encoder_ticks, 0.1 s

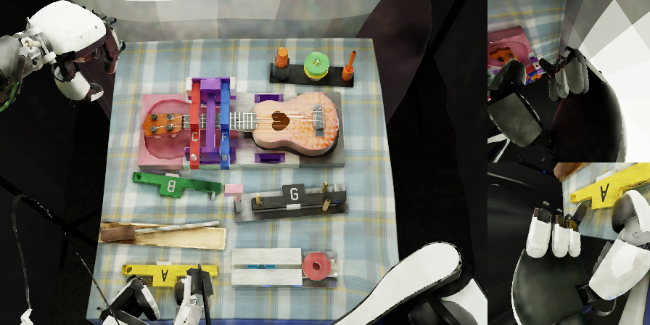R joints -44 -110 46 -119 -45 -36, 251 150 23, 51 -4 -86, -9 -100 -1, 43, tips 40 109 71, 45 44 84, 26 79 3, 39 82 -12, 57 74 -22. L joints 16 -65 105 98 -31 -44, 569 244 123, -21 -45 -87, 91 -42 0, 26, tips 23 -99 80, 24 -51 85, 19 -76 14, 35 -76 4, 52 -75 -7. Camera 151 -9 869, 34 3 -94, 1 -100 -3
1550,796,2567,692,1533,1635,43,40,109,71,45,44,84,26,79,3,39,82,-12,57,74,-22,2232,1313,3239,3165,1696,1546,26,23,-99,80,24,-51,85,19,-76,14,35,-76,4,52,-75,-7

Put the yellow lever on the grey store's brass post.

1550,798,2579,696,1544,1639,44,40,109,71,45,45,84,26,79,3,39,82,-12,57,74,-22,2232,1313,3239,3165,1696,1546,31,23,-98,80,24,-51,85,19,-76,14,35,-76,4,52,-75,-7
